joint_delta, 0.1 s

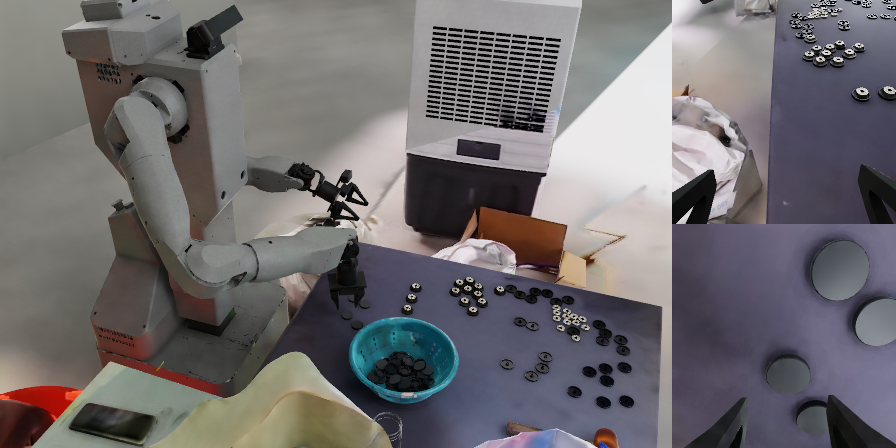R joints -56 -38 87 94 19 -32 71, 514 -87 45, 0 0 -100, 90 43 0, 47. L joints -31 4 3 -125 3 26 1, 442 248 142, 92 -1 -38, -2 -100 -2, 90. Camera 977 -1451 1307, -28 78 -56, 94 34 0

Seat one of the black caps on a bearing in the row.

R504504502490499503492501 L500500500500500500500499
